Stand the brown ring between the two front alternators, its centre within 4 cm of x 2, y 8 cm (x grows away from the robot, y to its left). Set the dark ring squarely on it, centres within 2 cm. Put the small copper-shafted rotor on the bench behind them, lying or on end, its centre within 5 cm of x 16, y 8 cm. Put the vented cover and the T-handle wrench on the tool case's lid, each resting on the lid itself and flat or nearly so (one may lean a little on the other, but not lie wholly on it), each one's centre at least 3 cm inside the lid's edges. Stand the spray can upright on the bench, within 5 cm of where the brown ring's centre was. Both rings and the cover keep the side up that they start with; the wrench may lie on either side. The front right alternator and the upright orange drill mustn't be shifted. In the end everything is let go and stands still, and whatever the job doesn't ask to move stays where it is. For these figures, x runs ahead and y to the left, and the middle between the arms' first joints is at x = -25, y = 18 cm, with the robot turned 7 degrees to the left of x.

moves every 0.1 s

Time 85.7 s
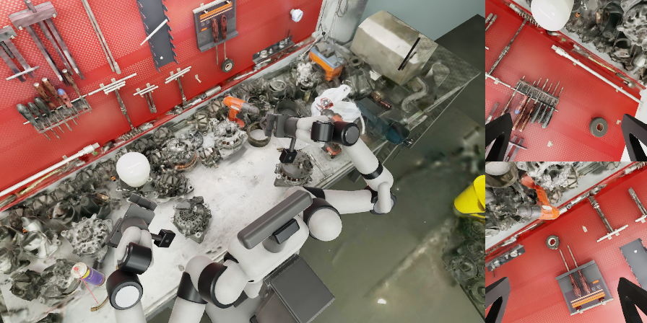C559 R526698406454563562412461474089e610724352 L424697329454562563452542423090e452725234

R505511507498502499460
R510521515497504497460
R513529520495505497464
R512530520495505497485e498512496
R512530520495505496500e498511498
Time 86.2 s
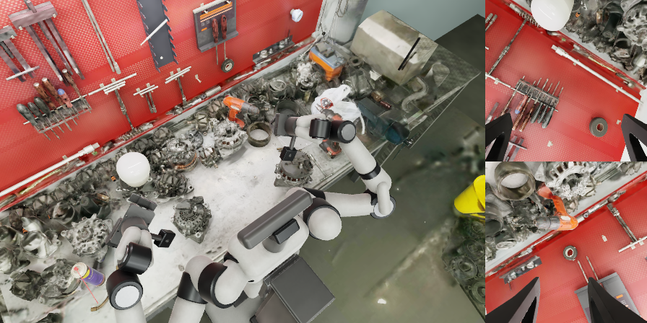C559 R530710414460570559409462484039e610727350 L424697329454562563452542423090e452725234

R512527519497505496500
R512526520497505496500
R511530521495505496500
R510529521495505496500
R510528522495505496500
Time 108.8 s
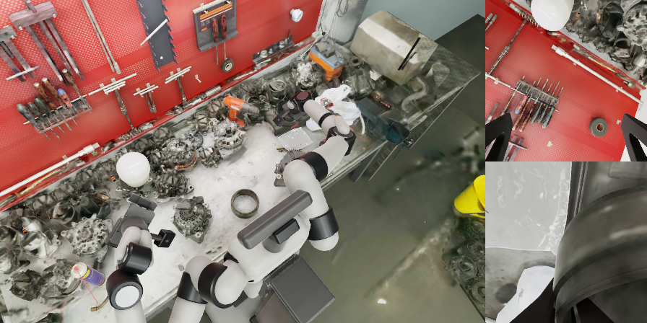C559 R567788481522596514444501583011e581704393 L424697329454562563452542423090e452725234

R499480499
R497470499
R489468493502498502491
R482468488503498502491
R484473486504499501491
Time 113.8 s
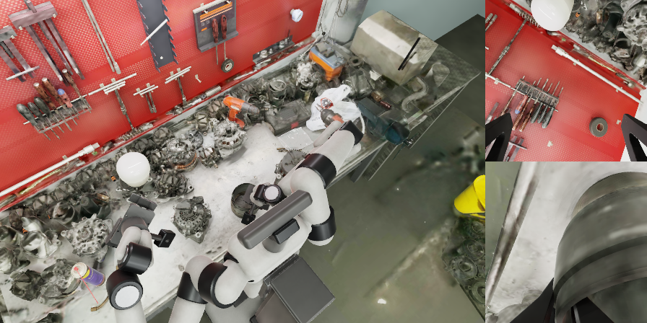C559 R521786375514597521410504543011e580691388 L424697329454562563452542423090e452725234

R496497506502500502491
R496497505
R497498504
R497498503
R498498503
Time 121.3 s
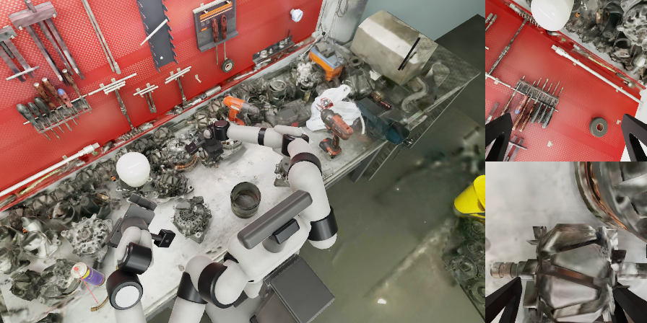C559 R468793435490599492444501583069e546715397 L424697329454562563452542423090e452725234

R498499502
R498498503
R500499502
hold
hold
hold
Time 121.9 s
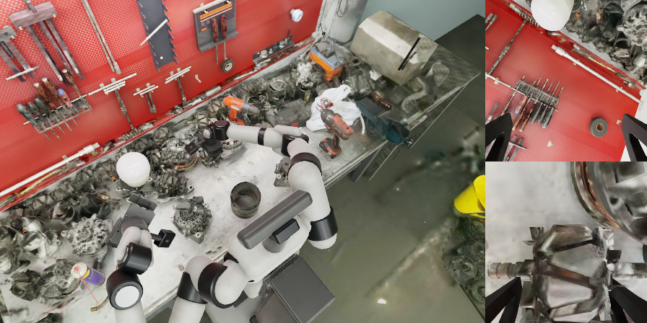C559 R467793435489599492445500583069e546715397 L424697329454562563452542423090e452725234

R500500500500499500460
R500500500500499500460
R500500500500500500460
R501500499499500500460
R501500499499500500460
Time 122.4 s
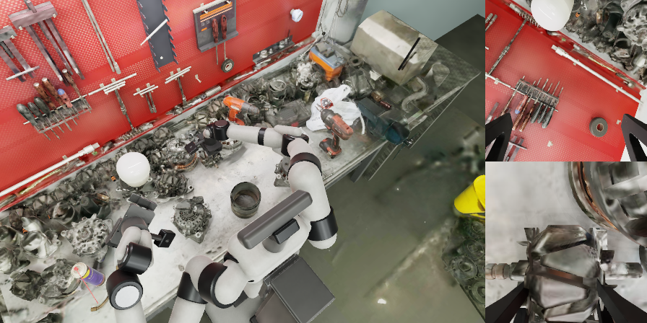C559 R467793436488599493444499583050e547715397 L424697329454562563452542423090e452725234

R500500499500500500460
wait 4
R502498495
R503496491
R503492483
R502488477500500499490
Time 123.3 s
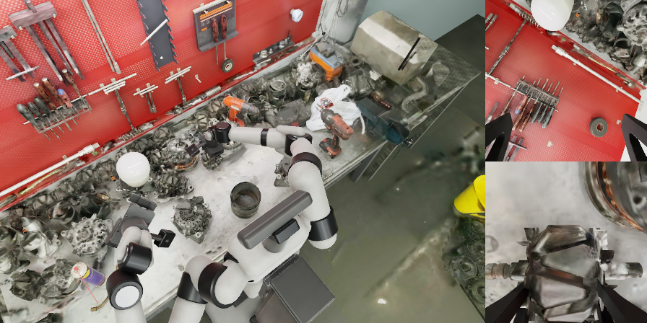C559 R470793431490599493445501583050e550715397 L424697329454562563452542423090e452725234

R500485473499501501490
R498483473499503503490
R501482476500506504490
R504482483502508505490
R509482488503509504490
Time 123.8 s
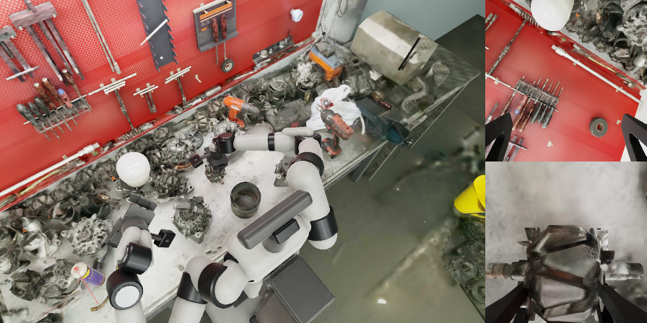C559 R475792415489599488454506588050e558714396 L424697329454562563452542423090e452725234

R514483492504510503490
R514484495505508503490e520502498
R510486498505506503490
R503486501504504503490
R499487504504502503490
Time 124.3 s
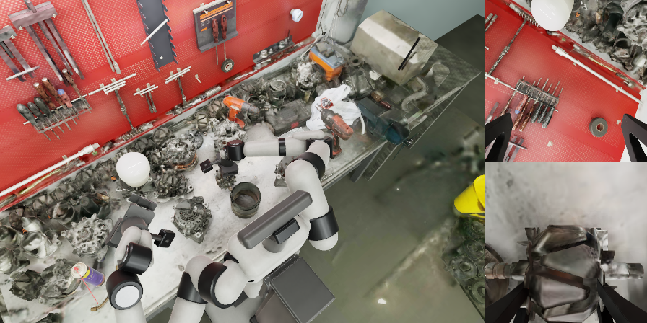C559 R486793409491599490465506593050e567716394 L424697329454562563452542423090e452725234

R497487506505501503490
R496489505504501503490
R495489505504501503490
R494491505503501503490
R494493504503500503490
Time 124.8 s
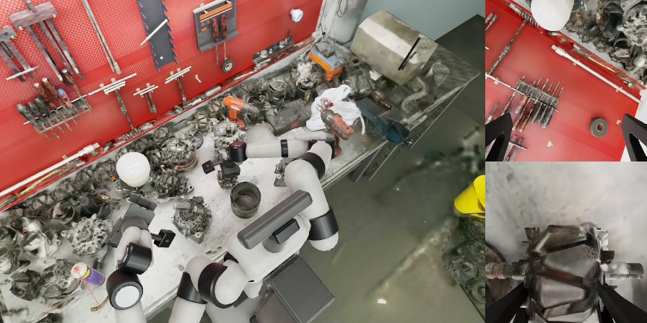C559 R488793409490599492466504594050e569717394 L424697329454562563452542423090e452725234

R495495504503500503490
R495497504503500502490
R495499504
R495499505
R495498504
R496498504
R496498504
R496497504
R496497504
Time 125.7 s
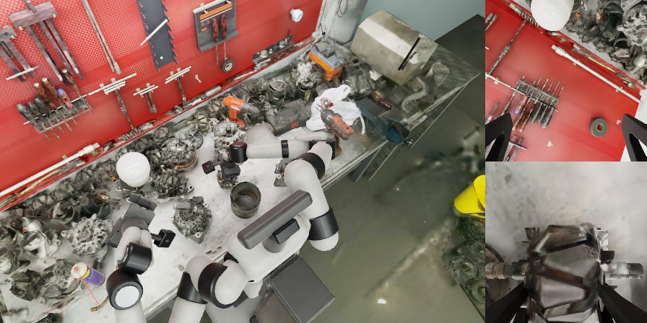C559 R487793409489599494466502594050e569717394 L424697329454562563452542423090e452725234

R496498503
R497498503
R498498502
R498498502
R499498502
R499497502500500501516
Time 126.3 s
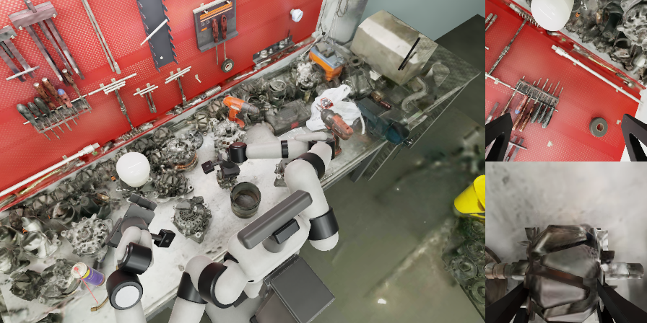C559 R487793409488599494466501594050e569717394 L424697329454562563452542423090e452725234

R499497502500500501516
R498485505500500501515
R498476501
R493470509500501501500
R490471518500503502500
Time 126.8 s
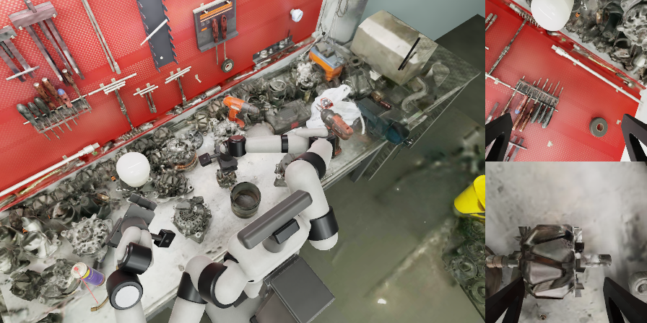C559 R483782415485599498467497594065e568713395 L424697329454562563452542423090e452725234

R487479521499505503500
R487489519497505503500
R485493520497506504500
R483494521498507506500
R481495522499507507500
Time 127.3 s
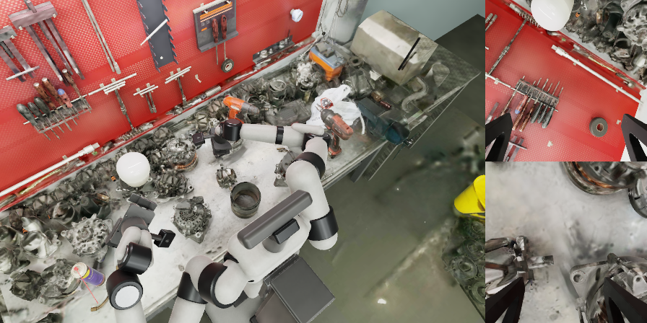C559 R475773430475597503479492597065e563713397 L424697329454562563452542423090e452725234

R481498522499507508500
R483504521498508507500
R482506522498509508500
R479509522499508508500
R479512522499508507500
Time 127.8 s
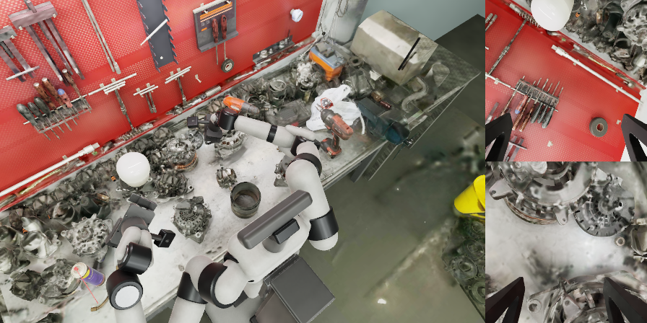C559 R465771445462592511496487599065e555720396 L424697329454562563452542423090e452725234

R479517520500507506500
R478519520500507506500
R481523515499505504500
R484523510499503503500
R487520506499502502500e482512493
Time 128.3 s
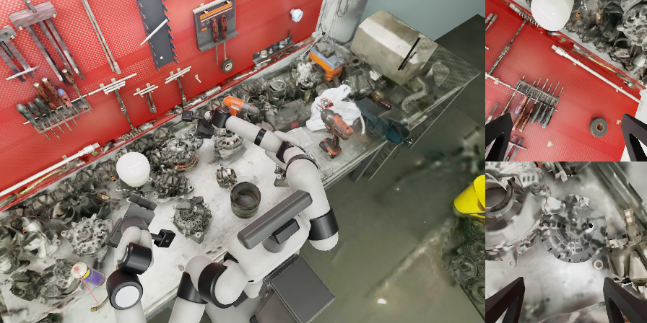C559 R456777456456588518508484598065e543725394 L424697329454562563452542423090e452725234

R493514502
R494515499
R495516499498500500500
R496515500
R495511500
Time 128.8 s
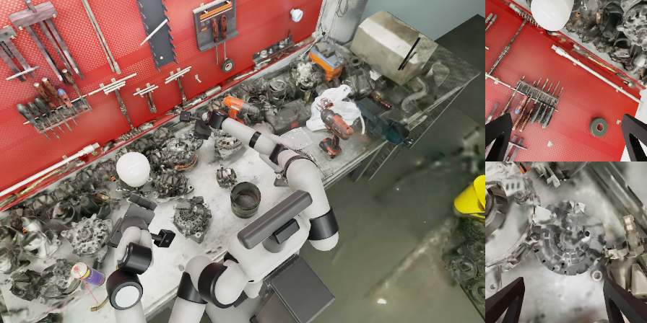C559 R453782458456588518510485598065e538727393 L424697329454562563452542423090e452725234

R496512500499500501500
R497510501
R497509501
R498512499
R498509498
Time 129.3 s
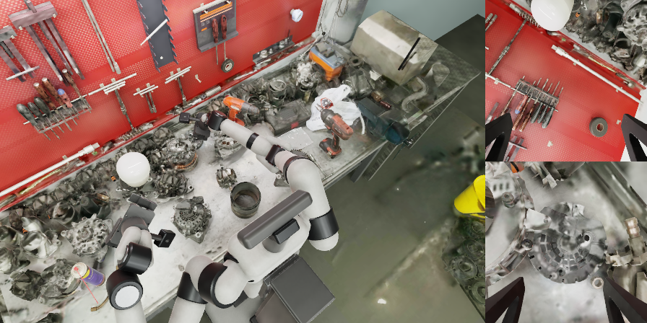C559 R451786459455587518510485598065e535728392 L424697329454562563452542423090e452725234

R499504498
R500502498
R501503498
R501504498
R501504498
R501503498
R501504498
R501503498
R501502499
hold
Re497514493
Re492526485
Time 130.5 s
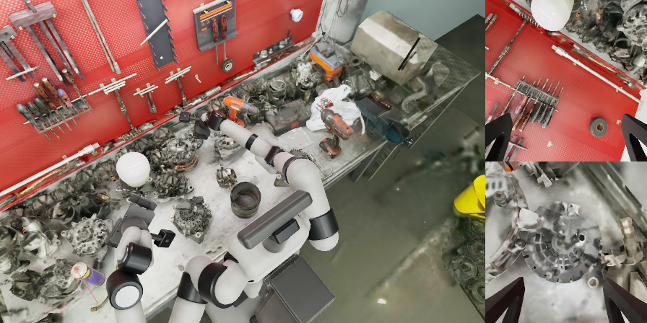C559 R452785461455587520510483598065e534730390 L424697329454562563452542423090e452725234

R497502495e488531480
R496504492e483529477
R498501495497501502500e480528474
R502498499497502502500e477526472
R502502496497501501500e472523469
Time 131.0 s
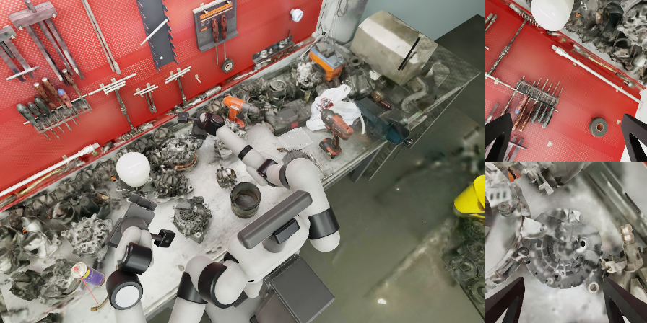C559 R449785460454587519509483598065e527740383 L424697329454562563452542423090e452725234

R504504497e467521465
R508504501e482514479
R507503500e476513475
R506504498e492507489
R508505498498502499500e487507486
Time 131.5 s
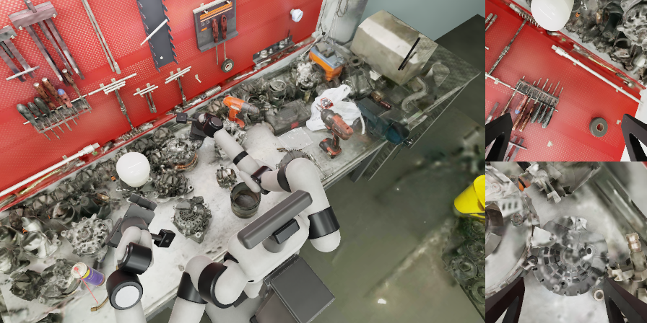C559 R448785459452586518508484598065e522743378 L424697329454562563452542423090e452725234

R512505502499503497500e499504496
R512503503499503498500e489505488
R511505502499502498500e499503496
R509502503e491504491
R507503502500501497500e503500502
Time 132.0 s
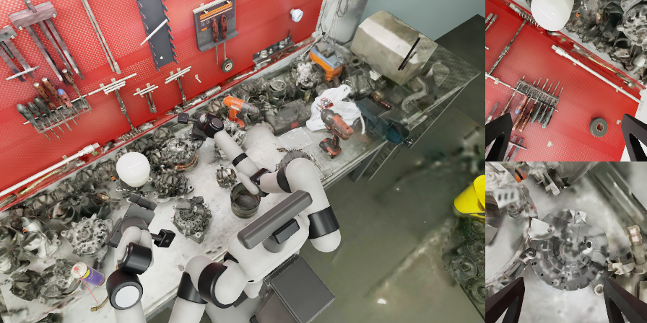C559 R450786459453587518510485598065e521744376 L424697329454562563452542423090e452725234

R505501502e493501494
R504501502e504499503
R502501501e494501495
R502501500e505499504
Re495501496
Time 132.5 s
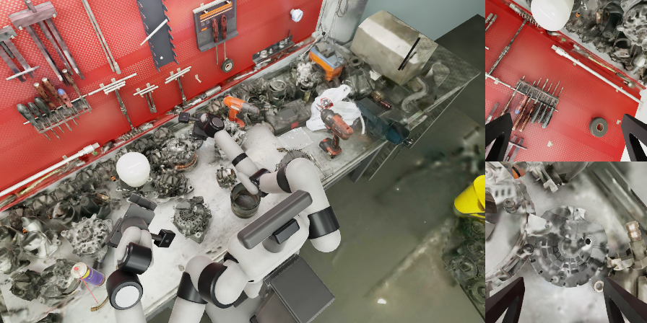C559 R451786459454587518510485598065e521744376 L424697329454562563452542423090e452725234

Re505499504
Re495501496
Re505499504
Re495501496
Re505499504
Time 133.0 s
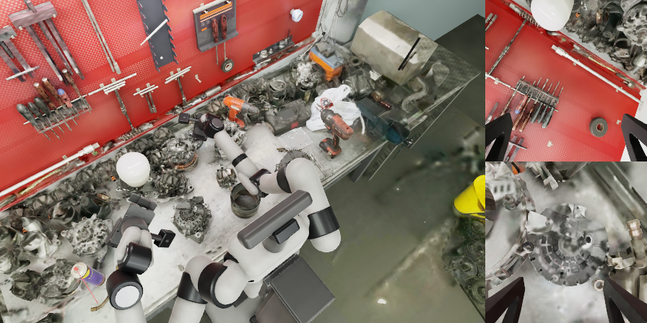C559 R451786459454587518510485598065e521745376 L424697329454562563452542423090e452725234

Re495501496
Re505499504
Re495501496
Re505499504
Re495501496
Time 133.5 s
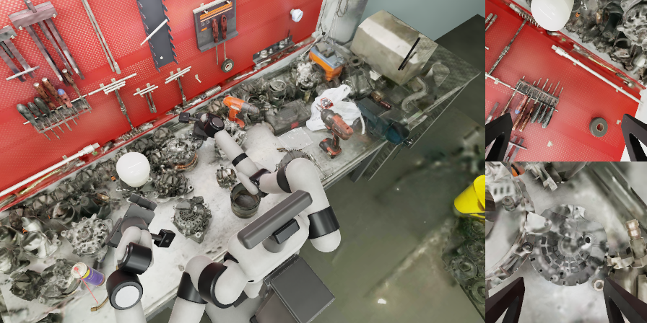C559 R451786459454587518511485598065e521744376 L424697329454562563452542423090e452725234

Re506499504
Re495501496
Re505499504
Re495501496
Re505499504
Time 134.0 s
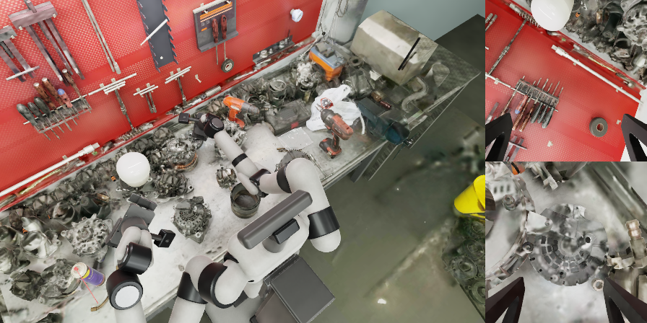C559 R451786459454587518510485598065e521745376 L424697329454562563452542423090e452725234

Re495501496
Re505499504
Re495501496
Re505499504
Re495501496
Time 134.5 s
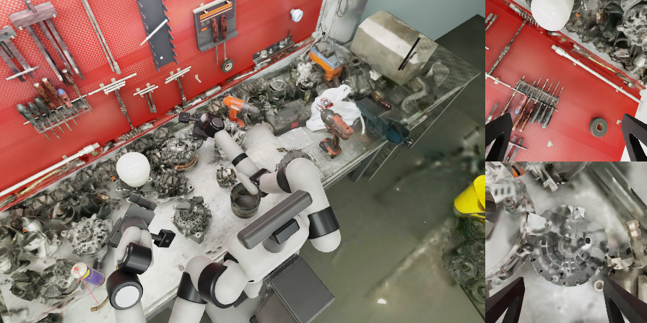C559 R451786459454587518510485598065e521744376 L424697329454562563452542423090e452725234

Re505499504
Re495501496
Re505499504
Re495501496
Re505499504
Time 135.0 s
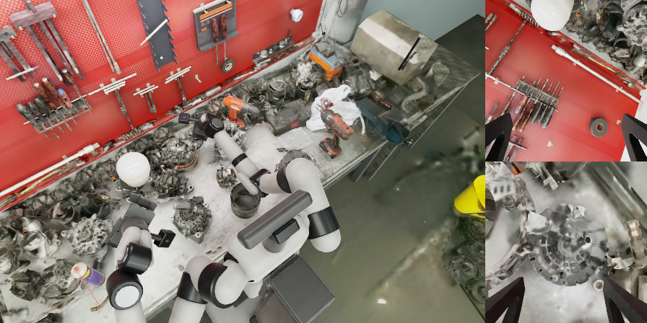C559 R451786459454587518510485598065e521745376 L424697329454562563452542423090e452725234

Re495501496
Re505499504
Re495501496
Re505499504
Re495501496
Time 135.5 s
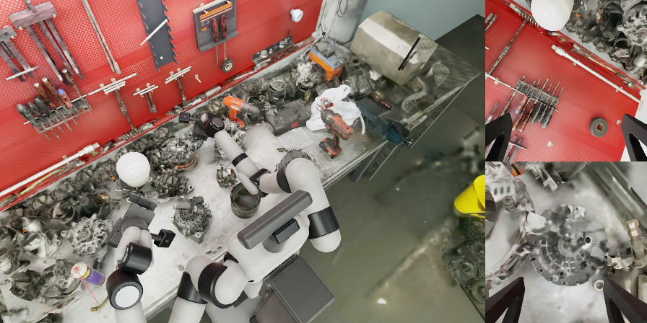C559 R451786459454587518511485598065e521744376 L424697329454562563452542423090e452725234

Re505499504
Re495501496
Re505499504
Re495501496
Re505499504
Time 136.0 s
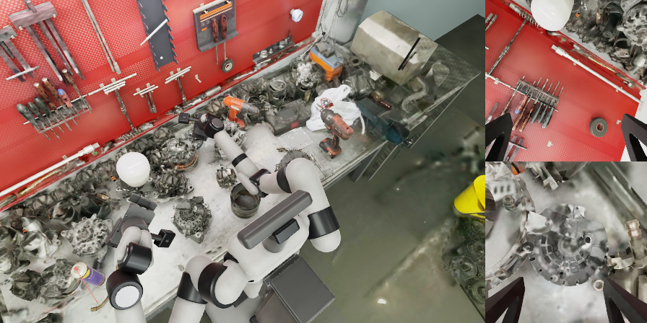C559 R451786459454587518510485598065e521745375 L424697329454562563452542423090e452725234

Re495501496
Re505499504
Re495501496
hold
hold
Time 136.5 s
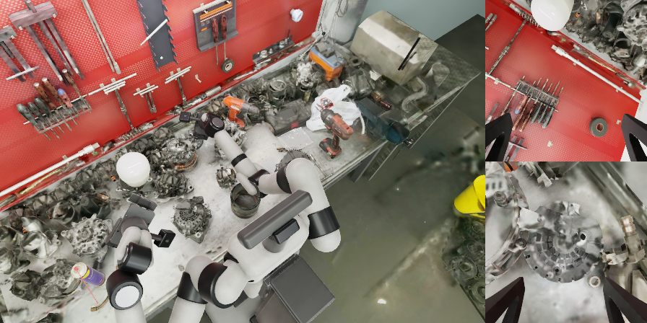C559 R452785461455587519512484598065e520745375 L424697329454562563452542423090e452725234

R497501497
R498501498
hold
hold
hold
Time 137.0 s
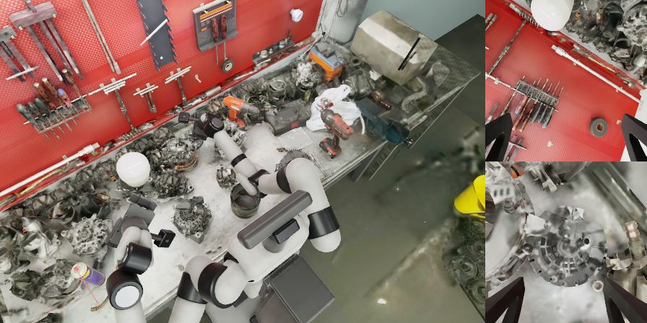C559 R450785460454587518510485598065e520745375 L424697329454562563452542423090e452725234

hold
hold
hold
hold
hold
hold
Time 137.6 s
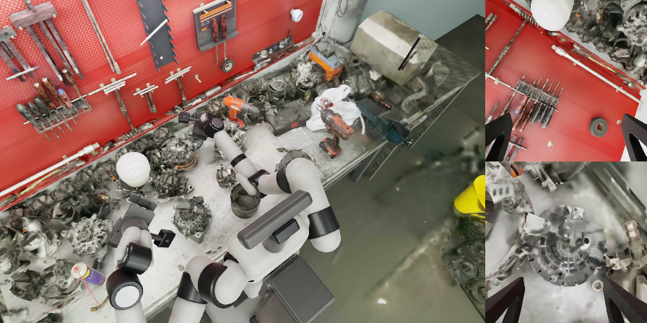C559 R451785460454587518511485598065e519744375 L424697329454562563452542423090e452725234

R493510505500504503460
R485520511500508505460
R483523509500507505460
R483516505500504505469
R487507507502503504485
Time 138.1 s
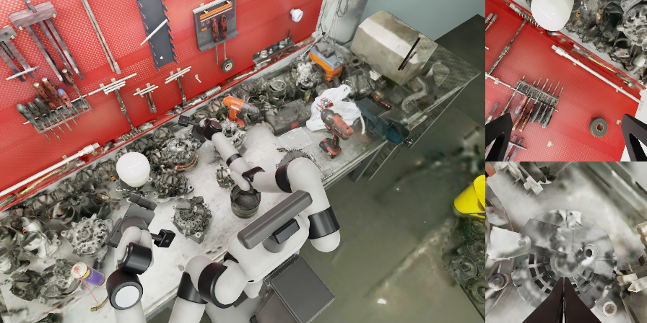C559 R447797463451585522521487597000e514739376 L424697329454562563452542423090e452725234

R491508506501503502500
R494511503
R496510503
R498507503
R501508502e501494504
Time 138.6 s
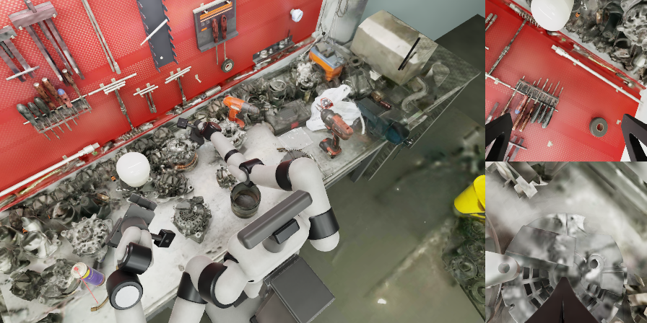C559 R444802464450584523522487597000e511732379 L424697329454562563452542423090e452725234

R504509500
R508511499e505514495
R512512497499500498500
R513510495498499496500e506511497
R518512491495497492500
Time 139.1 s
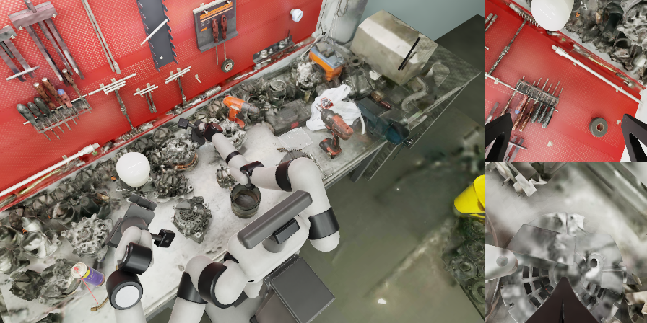C559 R445802463450584523520486597000e513735378 L424697329454562563452542423090e452725234

R520511489494496489500
R523511487492496486500
R524511485492495484500
R526511484492495483500
R526511484492495483500
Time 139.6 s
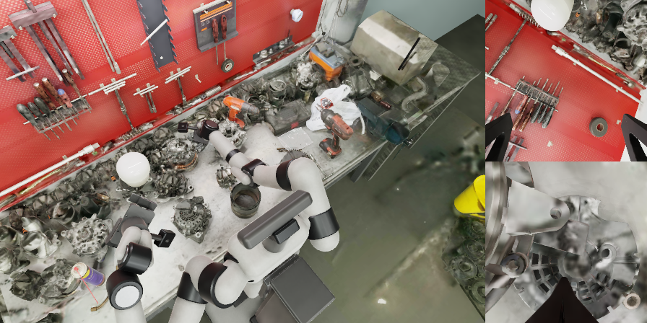C559 R452802457468594509507493600000e514734380 L424697329454562563452542423090e452725234

R524511485492496485500
R523511487493497486500
R519511490495499489500
R515509493496500492500
R511508496498500495500
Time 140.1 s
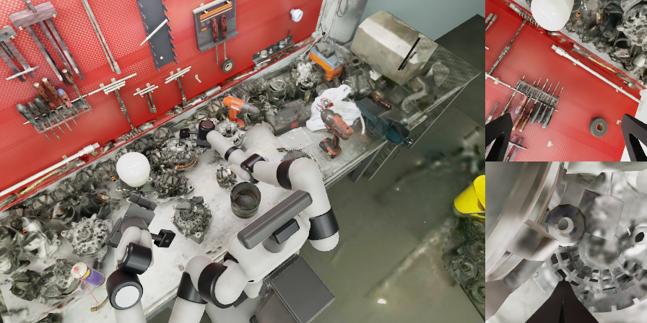C559 R458806451484599498501502600000e513730382 L424697329454562563452542423090e452725234

R504501500
R499489502
R495480501
R493477508504498502500
R495480513506497504500
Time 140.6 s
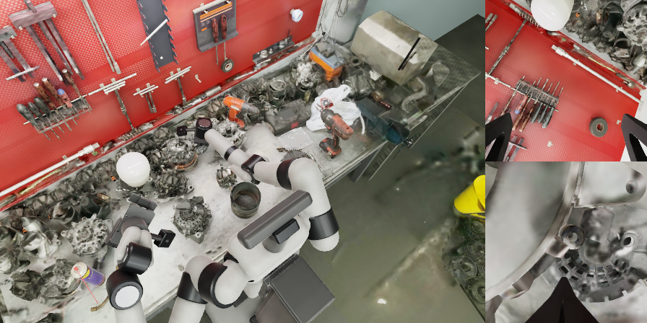C559 R456798453483598501500499600000e514731382 L424697329454562563452542423090e452725234

R499489515507496506500
R499498510506494506500
R499501508506495505500
R499500506504498503500
R497498506504498503500
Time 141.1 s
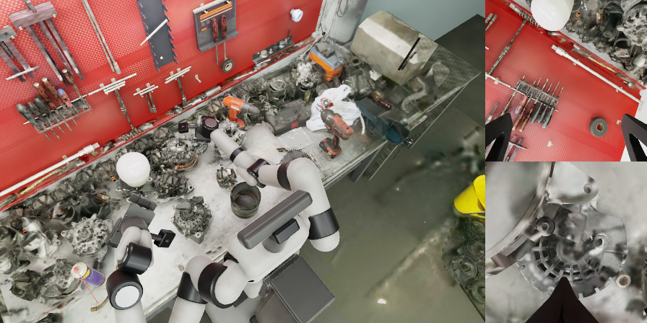C559 R455797456475596507493491599000e519737381 L424697329454562563452542423090e452725234

R496496507505497504500
R497496509505497505500
R499498509505497505500
R499498507504498504500
R501499505
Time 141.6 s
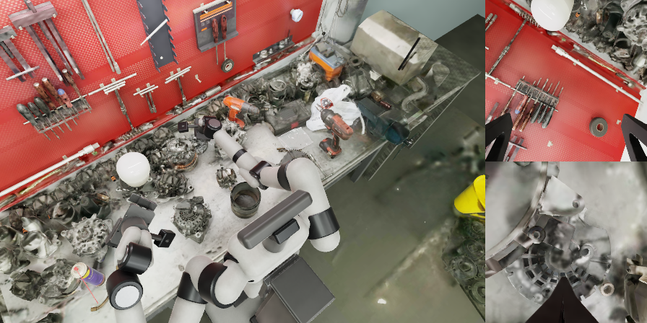C559 R453796459468594511488485598000e521739380 L424697329454562563452542423090e452725234

R501499504
R500498503
R500498503
R500498503
R501498503
R501499502
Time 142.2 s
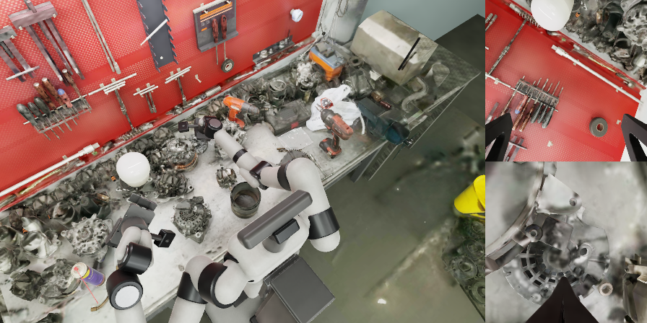C559 R453796459468594512488484598000e521739380 L424697329454562563452542423090e452725234

R500499502
hold
hold
hold
R495499499497506502500
R490498499495512503500
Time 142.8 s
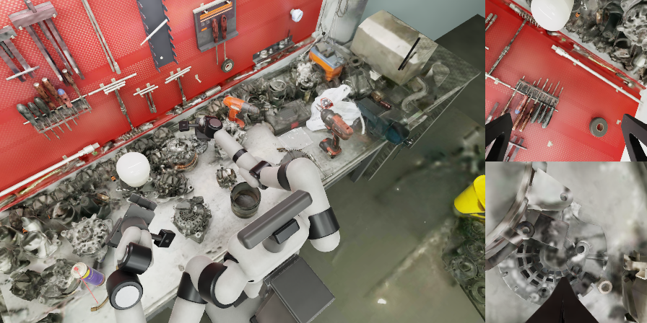C559 R454796460467594512494486599000e520738380 L424697329454562563452542423090e452725234

R488499499495511504500
R486497498497507504500
R492502499498505502500
R496509499498504501500
R497512498
